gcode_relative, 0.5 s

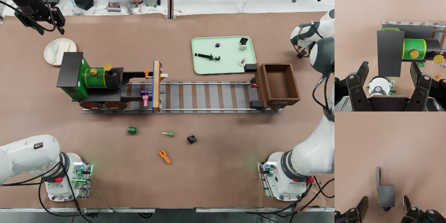R 657 -791 39, 15 -21 -97, -77 -64 2, 59. L 444 451 457, 0 0 -100, 3 -100 0, 70. Camera -92 21 1039, 35 1 -94, 0 -100 -1

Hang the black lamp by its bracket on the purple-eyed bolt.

T1 G91 G1 X1.2 Y-2.2 Z-10.0 A0.0 B0.0 C0.0 S59.2
T2 G91 G1 X0.0 Y0.0 Z0.0 A0.0 B0.0 C0.0 S70.3
